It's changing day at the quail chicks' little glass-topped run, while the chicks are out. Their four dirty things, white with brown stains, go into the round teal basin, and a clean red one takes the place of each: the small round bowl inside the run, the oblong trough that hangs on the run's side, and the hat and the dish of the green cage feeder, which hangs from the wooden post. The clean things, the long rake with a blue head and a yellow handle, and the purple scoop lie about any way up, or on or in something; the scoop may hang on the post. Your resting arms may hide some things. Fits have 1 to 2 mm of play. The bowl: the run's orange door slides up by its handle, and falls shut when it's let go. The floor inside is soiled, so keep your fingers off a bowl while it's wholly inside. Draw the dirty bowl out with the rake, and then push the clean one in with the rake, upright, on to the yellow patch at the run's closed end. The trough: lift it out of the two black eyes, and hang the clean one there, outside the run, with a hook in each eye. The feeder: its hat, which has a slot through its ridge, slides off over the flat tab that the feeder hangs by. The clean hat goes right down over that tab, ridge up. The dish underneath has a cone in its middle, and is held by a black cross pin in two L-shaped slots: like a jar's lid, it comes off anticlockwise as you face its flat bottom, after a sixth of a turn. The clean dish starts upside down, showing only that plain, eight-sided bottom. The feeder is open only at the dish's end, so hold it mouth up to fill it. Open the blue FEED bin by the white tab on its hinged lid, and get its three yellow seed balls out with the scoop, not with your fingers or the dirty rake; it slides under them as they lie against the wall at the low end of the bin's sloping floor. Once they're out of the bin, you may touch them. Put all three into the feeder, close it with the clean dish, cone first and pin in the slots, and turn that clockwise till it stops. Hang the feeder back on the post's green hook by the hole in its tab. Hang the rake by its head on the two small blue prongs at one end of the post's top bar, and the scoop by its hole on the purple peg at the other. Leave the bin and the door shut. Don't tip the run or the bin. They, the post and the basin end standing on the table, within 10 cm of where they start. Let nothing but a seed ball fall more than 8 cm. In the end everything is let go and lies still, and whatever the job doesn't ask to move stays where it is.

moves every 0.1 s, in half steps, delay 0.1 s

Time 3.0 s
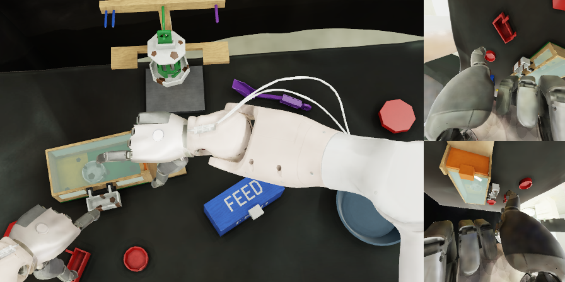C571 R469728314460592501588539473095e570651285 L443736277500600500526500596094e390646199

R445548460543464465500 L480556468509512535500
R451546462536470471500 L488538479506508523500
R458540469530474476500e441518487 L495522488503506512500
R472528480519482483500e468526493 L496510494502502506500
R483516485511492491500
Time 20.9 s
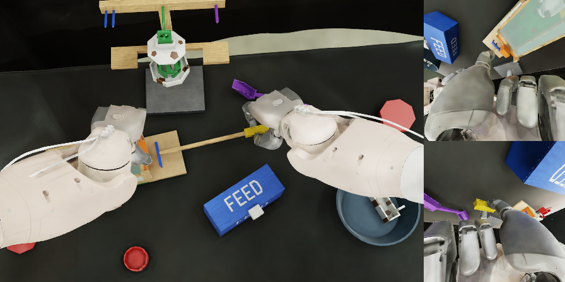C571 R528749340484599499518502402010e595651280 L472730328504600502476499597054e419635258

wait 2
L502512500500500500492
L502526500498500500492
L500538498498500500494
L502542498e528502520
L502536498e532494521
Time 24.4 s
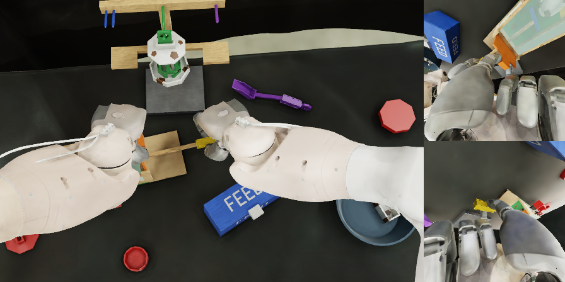C571 R501749333484599497517500401010e579654284 L472729328504600501476500597023e431623261

R429498484
R437498485
R461508489500500498493
R482518495500500496493 Le536480505
R506514500500500496493e482492501 Le538480505
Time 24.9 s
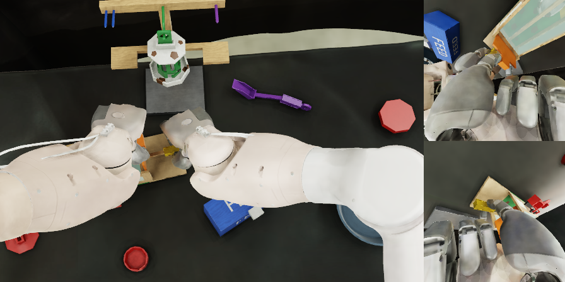C571 R486750330485599498517500401010e566655285 L472729328504600501476500597023e435620262

R520506504502500496493e496482502
R535496513
R551494516500500496493
R563492519 Le528486502
R569492520502500496493 Le530486502
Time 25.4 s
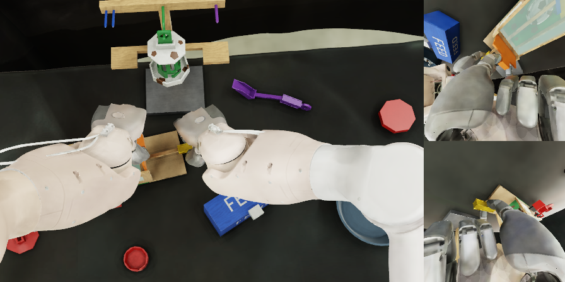C571 R497751332488599498517500402010e570651285 L472729328504600501476500597023e439618263

R572492522e528468498
R571492522502500496493e526468496
R570490524
R572492522500500496493
R571492520 Le520492502
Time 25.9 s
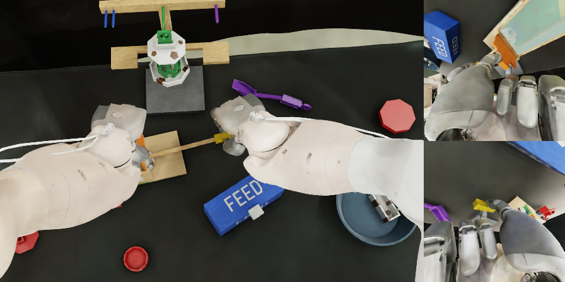C571 R515749337491600499517501401010e579646284 L472729328504600501476500597023e442617263

R569492520502500496493 Le520492502
R553494516 L500512500
R533496511 L500526500
R514486503e502482498 L500538500
R500474500500500502493e500476498 L500546500
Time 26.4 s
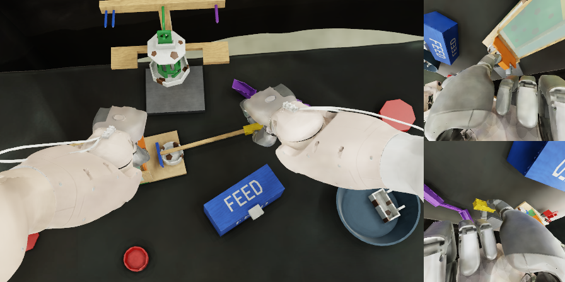C571 R529747341494600500517501401010e587642282 L472734328504600501476500597023e444619265

R506478500500502504493 L500538500
R520490500500504504493 L500526500
R546502498500506506493 L500512500500500500522
R570510498499510508493 L500502500500500500522
R576514498499512508493 L500500500500500500513
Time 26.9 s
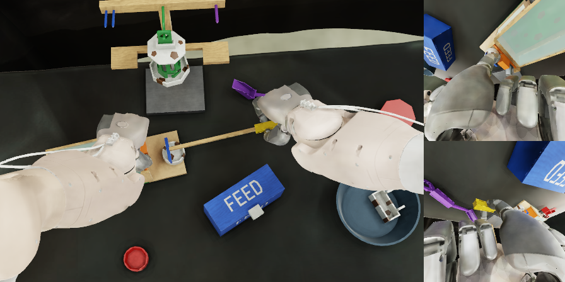C571 R538745341488599499512501401010e592640280 L472740328504600501475500597038e445624267

R572514498499512508493
R558528497497510508493
R545540494499508508493
R535544493499506508493
R531542494499506508493
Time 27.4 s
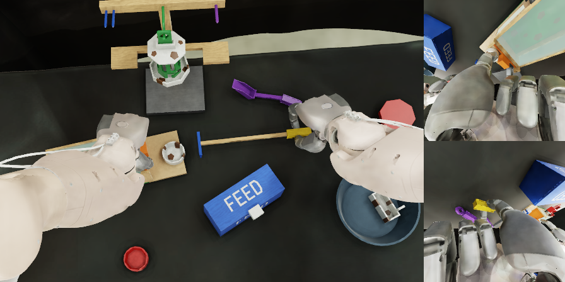C571 R552752340481598500504500400010e601645277 L472740328504600501475500597040e446624267

R516532495500504506493
R504524498
R498510502500500500520
R498500500500500500520
R500498500500500500513
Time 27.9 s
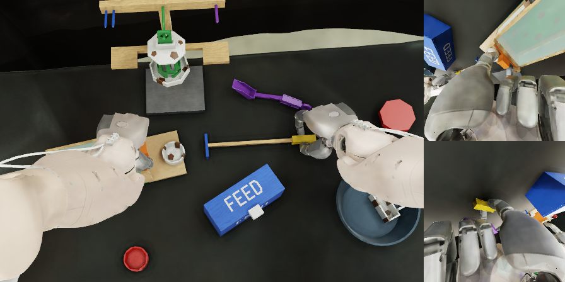C571 R555759339478598499501500400017e602650277 L472740328504600501475500597040e446624267

hold
hold
hold
R504484500 L500482498
R506466500 L498464498
R508450503 L498450500
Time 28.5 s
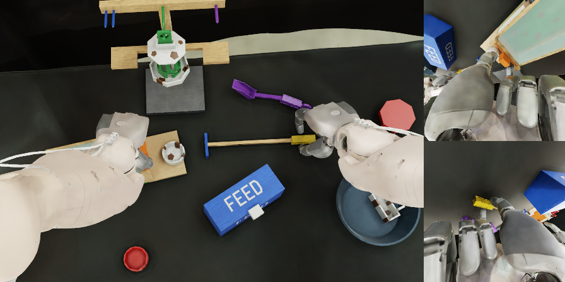C571 R555756339478598499501499400025e602648276 L472738328504600501476500597040e445622266

R508440503 L498442498500502500500
R484458505500492500515 L502462478502516494505
R459478507500486498515 L505486458505526488505
R423492510500478498535 L507506434505538484512
R395502514502472500529 L513518415508552481510
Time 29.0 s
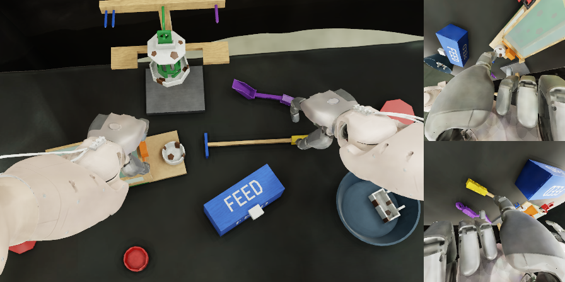C571 R549746340479598497509499400047e602642276 L473729321510599502491498600047e440614261

R383506503500470500517 L513522407508556477514
R384504497500470500507 L514524405508556477511
R383502489500472504500 L511522415510556479514
R381504482498472504500 L508516422510556479510
R383502477498474504500 L503508436514556479505e439544483
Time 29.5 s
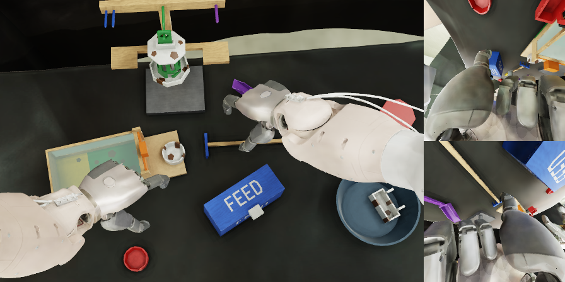C571 R518746340479597492535500406071e584646283 L477734297532595499543486589069e430620260

R384500469498474506500 L498502450518556481500e434546477
R400500470496478504500 L491500463519550487500
R414500471496482504500 L490500469520546496500
R441500479498488504500 L486512471523536512500
R465502487500492502500 L482524471524526526500e498484494
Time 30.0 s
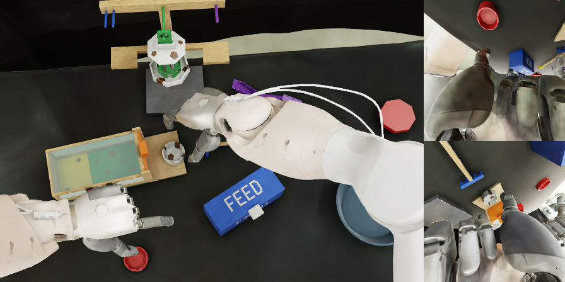C571 R492746333477596485553499415071e569651285 L476735284539592498578468554072e421627257

R484500495 L480534470525514542500
R496500498 L476540470530504551500
L480536472528504546500e502486496
L484532477523504542500e508498503
L489522485516502529500
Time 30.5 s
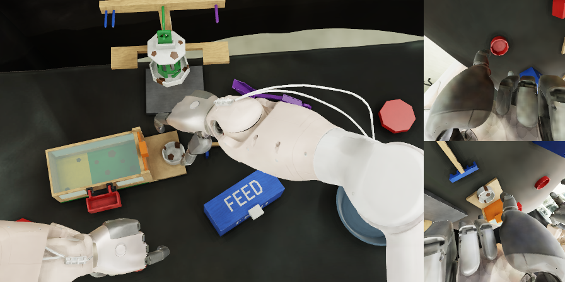C571 R489746332477596484556500417071e567652285 L470745276500598519592493539072e423622256

L495512490509502517500
L496506496504500506500
hold
hold
hold
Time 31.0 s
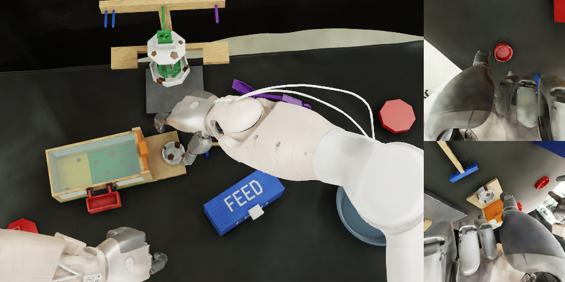C571 R489746332477596484556500417071e567652285 L469748274489596524592500539072e425623258

hold
R498510498502502500495
R496522496504506498495
R494534494504506498494
R493540493504504498500
R494534494
R496524496
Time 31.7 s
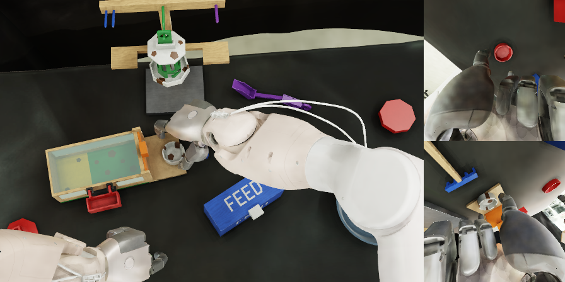C571 R487755330478597488552502415064e565656285 L469748274489596524592500539072e425623258

R498512500500500500465
R498502500500500502465e506510498
R500500500500500500486e508506499
R502502500500500500486
R500500500500500500486
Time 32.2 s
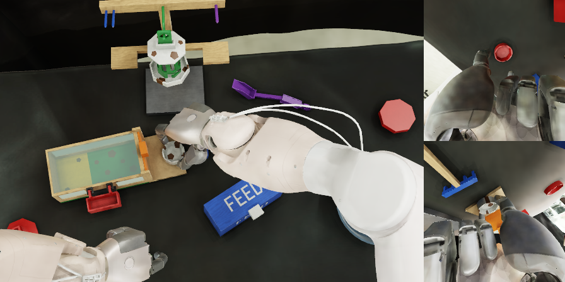C571 R487756330478597488553502415045e565658285 L469748274489596524592500539072e425623258

R500484500
R500468500
R502464502
R500466502
R500482502
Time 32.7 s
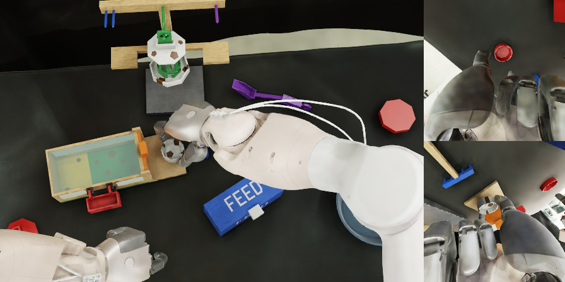C571 R487750330478597488553502415045e566654285 L469748274489596524592500539072e425623258

hold
hold
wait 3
R514492495
R529482490
R557464485500504500490
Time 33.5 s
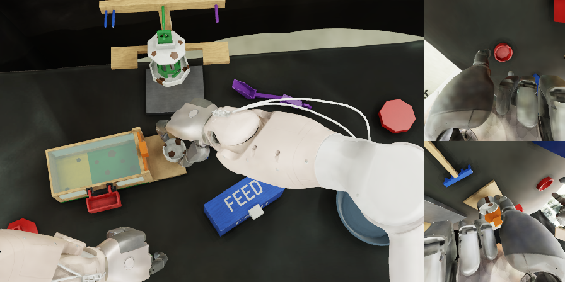C571 R489747329478597488553501415045e570651285 L469748274489596524592500539072e425623258

R582450476500506500490
R598450474502508502490
R605456470502508502490
R609470469500506500490
R611480469500506500490
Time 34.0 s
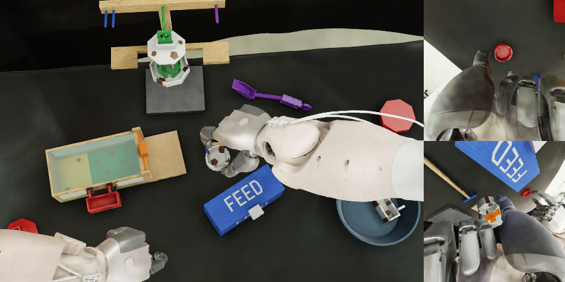C571 R517736320477597489548501412045e594637278 L469748274489596524592500539072e425623258

R611484467500508500490
R611484465500508500490
R611484465500506502490
R611484465500506502490
R611488465500508500490
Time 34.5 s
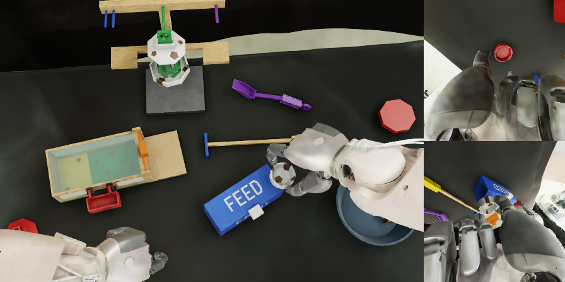C571 R548732310477597490542501409045e617631261 L469748274489596524592500539072e425623258

R609490465500508500490
R607502464500506502490
R607512466502506502490
R599524470500506502490e522500452
R586534473500506502490
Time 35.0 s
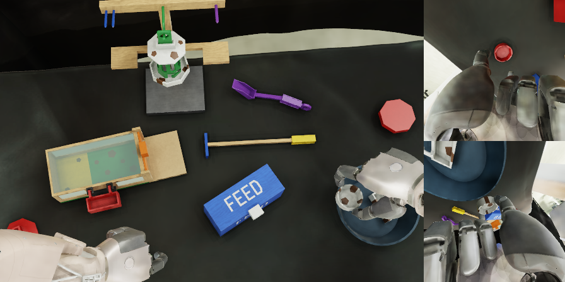C571 R578735300476597491537500407044e631634241 L469748274489596524592500539072e425623258

R558550483
R529560492e501534518
R511570493e498544524
R500574496
R500556496
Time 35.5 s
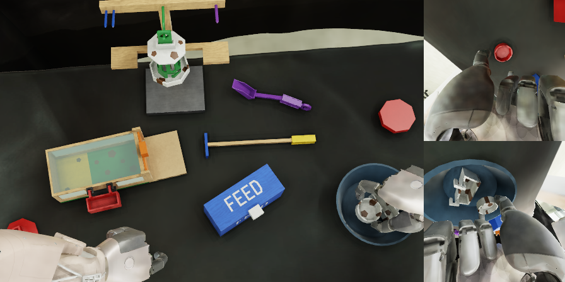C571 R586750298476597492536501407044e632640242 L469748274489596524592500539072e425623258

R500536494
R500516498500502500519
R502502500500502500519
R500498502502500500511
hold
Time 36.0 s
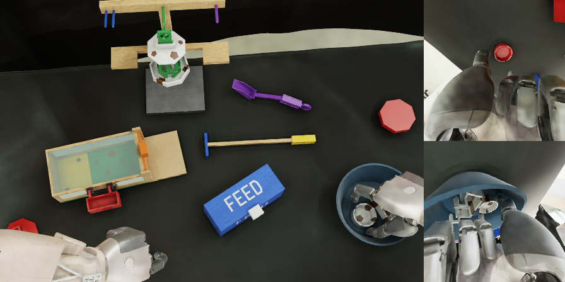C571 R586756297476597492535501406057e631645245 L469748274489596524592500539072e425623258

hold
hold
L498510504500500500494
L496522506500500502494
L495532508500500502494
L495538510
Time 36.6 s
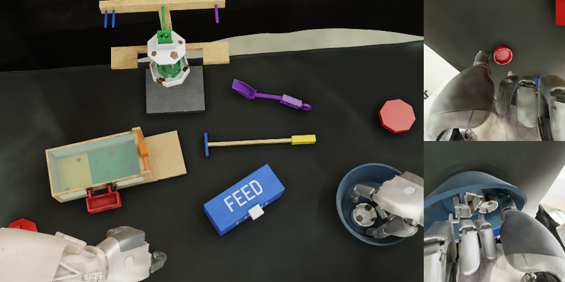C571 R586756297476597492535501406058e631645245 L468751275489596524592501539067e425625259

L498532504
L500524502e492526501
L502512502500500500465e490514497
L500502500500498500465
L500500500500500500485
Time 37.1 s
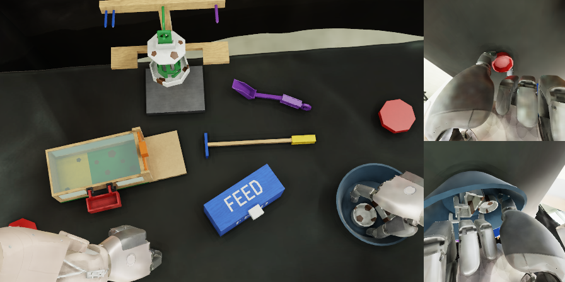C571 R586756297476597492535501406058e631645245 L467757276489596524592501539046e425631260

L500500500500500500485
L500500500500500500485
L500484500
L500466500
L498464500
L498468500
L498484502
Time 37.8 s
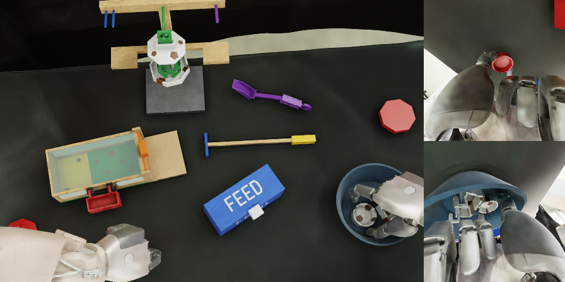C571 R586756297476597492535501406058e631644245 L468750276489596524592501539046e424626258

hold
hold
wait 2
R500482500 L504486506500496500490
R500464500 L505472514500494500490
R500440504 L511442533500488500490
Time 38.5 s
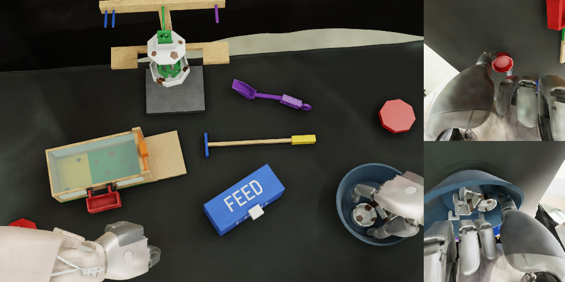C571 R586753297476597492535501406058e632643243 L468747277488596524591501541046e424622257

R500422506498500502500 L516416545502482500490
R493428517 L521418564502478502490
R490444523500502500500e471432532 L526430576500474504490
R468464550500510498489e472462546 L531452591498472504490
R446480578502514496489 L534474603496470504490
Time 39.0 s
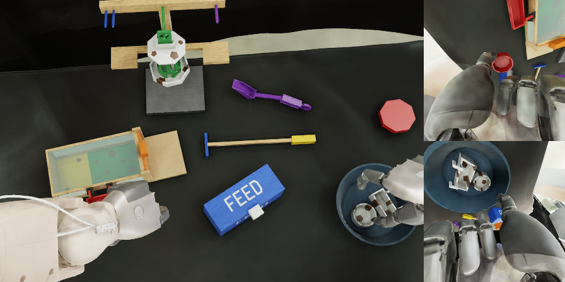C571 R582736304475597492531501405054e629632244 L474728297481596519578503562046e429612254

R437496585500518496487 L536494603496468504490
R437508587500518496491 L536506601496468504490
R437532585500516498500 L527536590500472500490
R437550583500516498500 L520560580504474496490
R442556572500514498500 L513580565504476496490
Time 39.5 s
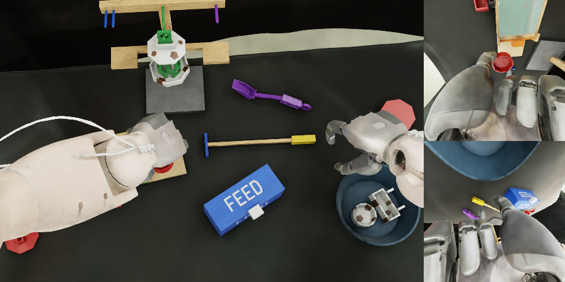C571 R567739327477597498516502401039e619635260 L481731322476596512559504581046e438620263

R449554562500512498500 L510590555504480494490
R465538541498508498500 L508582529502488496490
R476522524498504498500 L506570506
R491510511 L502548502
R498504502 L500530500
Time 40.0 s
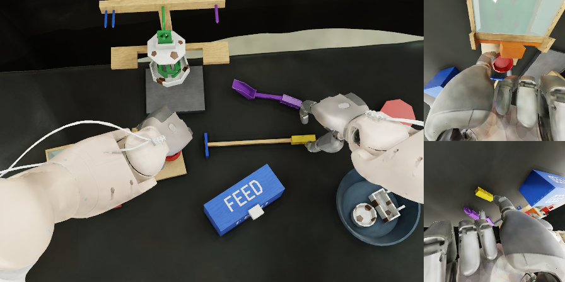C571 R557749339478598500507501400039e606643274 L483753332477597512548501588046e444640270

L502512500502500500520
L502502498502500500520
L502498500500500500511
hold
hold
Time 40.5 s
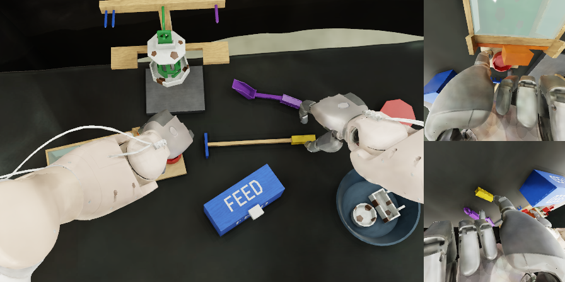C571 R557749339479598500507501400039e606644274 L483754332477597512548500588060e445642271

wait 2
R496510500500500502494
R494522500502500502494
R492532499502500500494
R492538499
R494532500
